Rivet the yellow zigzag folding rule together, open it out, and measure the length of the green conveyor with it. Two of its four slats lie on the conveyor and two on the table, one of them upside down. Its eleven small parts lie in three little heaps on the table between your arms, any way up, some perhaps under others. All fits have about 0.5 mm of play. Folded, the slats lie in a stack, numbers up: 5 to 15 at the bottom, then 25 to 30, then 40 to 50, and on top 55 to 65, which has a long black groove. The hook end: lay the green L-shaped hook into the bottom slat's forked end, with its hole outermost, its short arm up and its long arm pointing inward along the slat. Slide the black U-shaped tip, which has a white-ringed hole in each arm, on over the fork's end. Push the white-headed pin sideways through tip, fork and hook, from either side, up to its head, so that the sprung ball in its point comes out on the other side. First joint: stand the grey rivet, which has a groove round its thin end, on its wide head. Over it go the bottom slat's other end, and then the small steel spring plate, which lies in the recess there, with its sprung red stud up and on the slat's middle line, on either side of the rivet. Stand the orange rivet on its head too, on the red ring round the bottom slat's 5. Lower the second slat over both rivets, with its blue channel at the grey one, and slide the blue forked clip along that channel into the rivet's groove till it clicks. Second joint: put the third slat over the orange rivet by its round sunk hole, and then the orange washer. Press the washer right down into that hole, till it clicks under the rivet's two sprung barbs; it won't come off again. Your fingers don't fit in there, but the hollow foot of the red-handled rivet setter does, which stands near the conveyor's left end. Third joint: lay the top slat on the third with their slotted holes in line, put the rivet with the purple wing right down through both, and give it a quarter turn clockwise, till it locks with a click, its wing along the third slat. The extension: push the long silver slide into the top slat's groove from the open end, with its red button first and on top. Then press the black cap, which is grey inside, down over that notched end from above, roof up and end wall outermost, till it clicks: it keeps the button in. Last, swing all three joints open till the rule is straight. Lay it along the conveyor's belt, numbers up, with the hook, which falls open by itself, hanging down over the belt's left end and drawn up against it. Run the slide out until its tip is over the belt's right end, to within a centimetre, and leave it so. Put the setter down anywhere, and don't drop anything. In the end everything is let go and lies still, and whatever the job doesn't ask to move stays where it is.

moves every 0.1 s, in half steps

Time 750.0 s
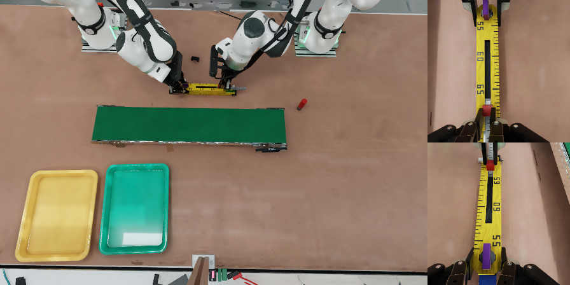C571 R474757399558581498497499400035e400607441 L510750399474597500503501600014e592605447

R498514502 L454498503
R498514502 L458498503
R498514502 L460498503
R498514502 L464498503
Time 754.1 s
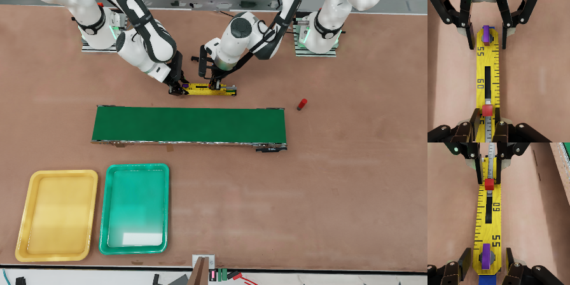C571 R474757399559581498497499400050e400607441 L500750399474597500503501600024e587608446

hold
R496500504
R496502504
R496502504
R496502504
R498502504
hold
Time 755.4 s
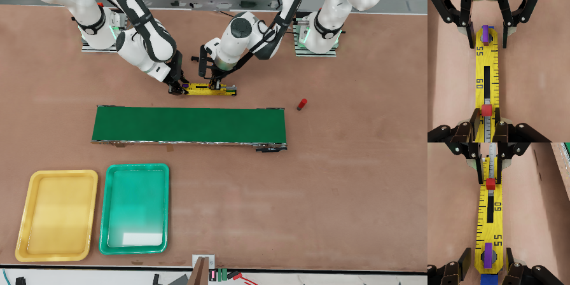C571 R473757400558581498496500400050e399606442 L500750399474597500503501600024e588608446

R468452499 L514442502500498500500
R460442501 L518428506502496498500
R456426495500500502500 L514434520504484496533
R452416489502502506500 L509446536506472492533
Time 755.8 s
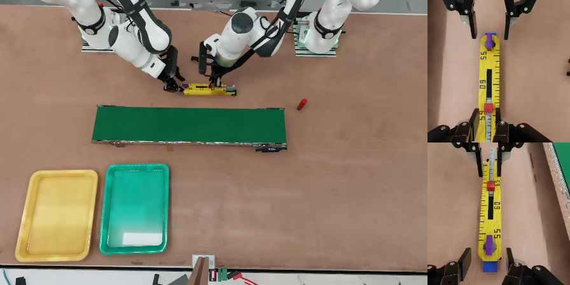C571 R469749399557582498496500400050e393602448 L500744400474597501498499600032e591605448

R452410475504504510500 L499466548508466490531
R451410467504508512500 L493480554508464490519
R453418467504508512500 L491488548506466490507
R445438457506512516500 L489490542504466490500
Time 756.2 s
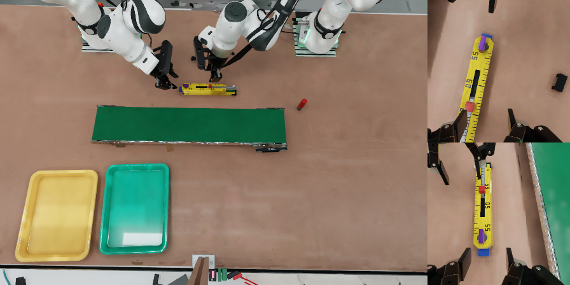C571 R463737394551586498492502400050e383597456 L498742408478598501479494598057e592604451

R437454449508514520500 L487490538504464490500
R437470445508514522500 L485488532504466492500
R433478439508514524500 L481488532504466492500
R433484435508516526500 L479488530504466490500
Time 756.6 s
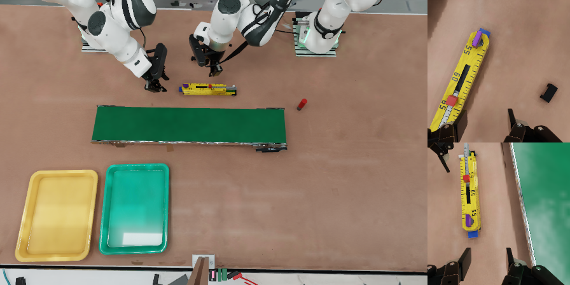C571 R453731387540591498483505402050e377595459 L497743414481598501461492592057e591604454

R437484433508516526500 L477488528504466490500
R441482427506516526500 L473490529502466490500
R443478419506516526500 L471494529502464490500
R447478421506516524500 L470498527500466490500
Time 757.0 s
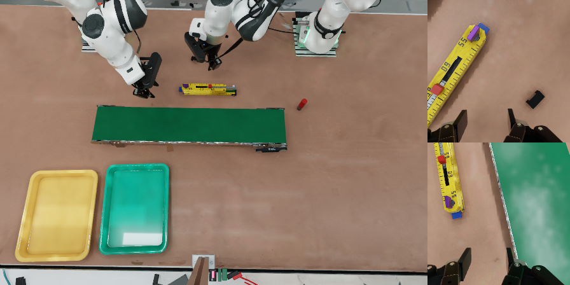C571 R442729379527596498474506404050e375595459 L494741421485599502445490583057e590604456

R444480417506518526500 L470500527500466490500
R440482413505518528500 L468504527500464490500
R444486415504516526500 L468504525500466490500
R446490413504516526500 L465504529498460488500
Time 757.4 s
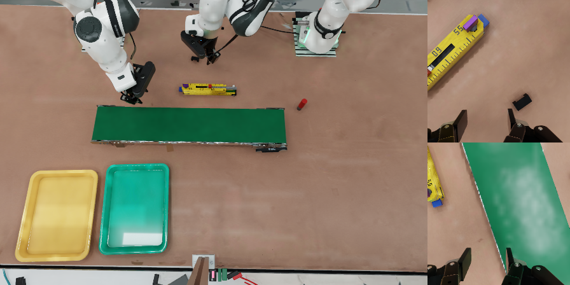C571 R432724371514599498463503407050e374595458 L492741427488599503430490570057e588605459

R448496413505516528500 L461504535498456486500
R459502421504514524500 L457504541498452486500
R471508431504510520500 L453506543498450486500
R485514444502504512500 L453508543496448486500
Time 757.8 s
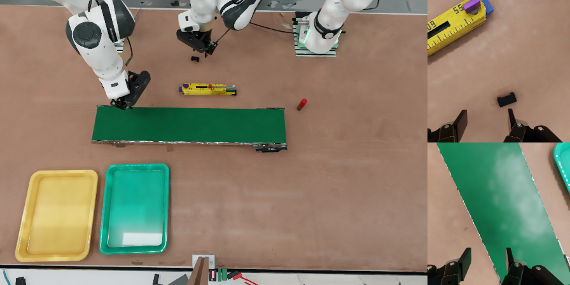C571 R426722364504600498456501410050e374595455 L488742436493600503414493550057e585607462

R495516456502502508500 L453510541494448486500
R499516466502500506500 L459526531494456488500
R499514470502498506500 L464538519492466490500
R499512470502498506500 L470544507492476492500
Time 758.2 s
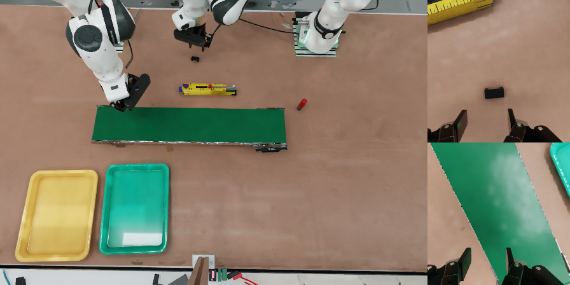C571 R425722363503600499455500411050e375596454 L485745443498600502405497530057e580610465

R499512470502498506500 L476536498494484492500
R501512472 L478530492494490496500
R502512478 L478524492494494498500
R504510488 L480520492496496498500
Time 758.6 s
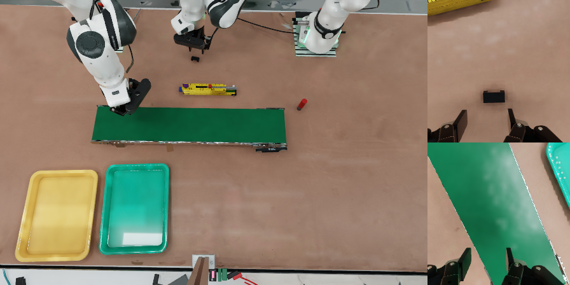C571 R425724359501600500455500410050e376597450 L484750443501600501403500525057e576613466

R504504496 L480518494
R502498504 L478518494
R500494506 L478518494
R498492506 L478520494
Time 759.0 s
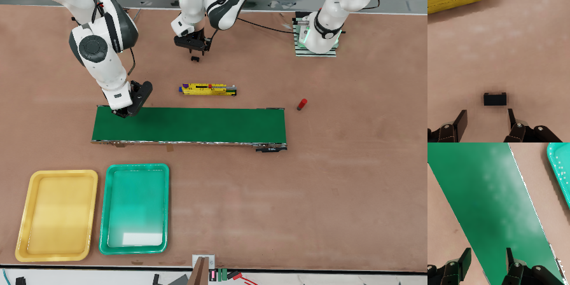C571 R426725358501600500456500410050e377597448 L485753443502600501403502525057e575614466

R496492506 L476516494
R496492506 L476512496
R496492506 L476506496
R496494506 L476502496
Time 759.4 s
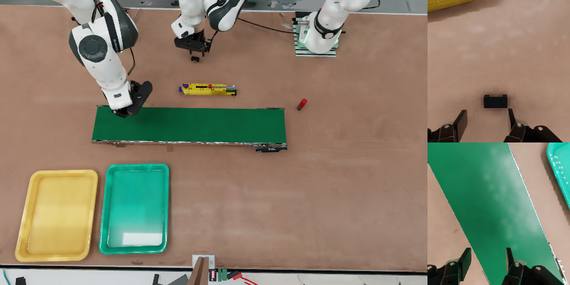C571 R425725358501600500456500410050e377597449 L485755443502600501403502525057e574615466

R496494506 L476502496
R496496506 L476502496
R496500506 L480502496
R496502506 L486504496
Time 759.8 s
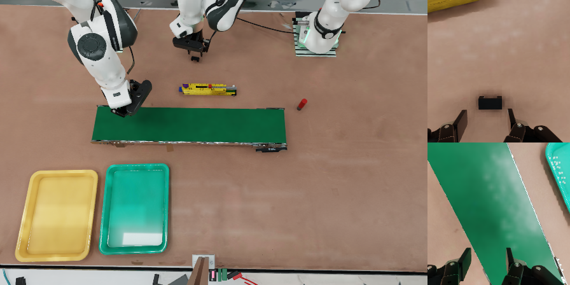C571 R425724358501600500456500410050e377597449 L482754443501600501403501524057e573616466

R498504506 L492502498
R498504504
hold
hold
